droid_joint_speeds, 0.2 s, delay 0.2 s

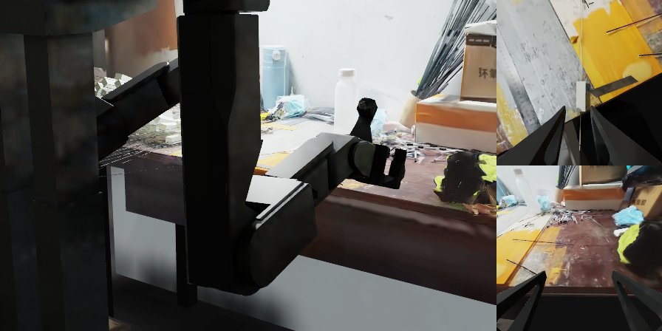R joints 3 4 0 -105 -5 0 33, 448 -217 50, 93 2 -37, 2 -100 -1, 99. L joints 19 -7 -14 97 17 -9 -84, 470 122 51, 44 -22 -87, -44 -90 0, 38. Camera -688 -714 384, 80 54 -26, 56 -83 1

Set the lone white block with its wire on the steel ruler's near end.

[0.00, 0.00, 0.00, 0.00, 0.00, 0.00, 0.00, 0.01, 0.00, 0.00, 0.00, -0.01, 0.00, 0.00, 0.01, 0.61]
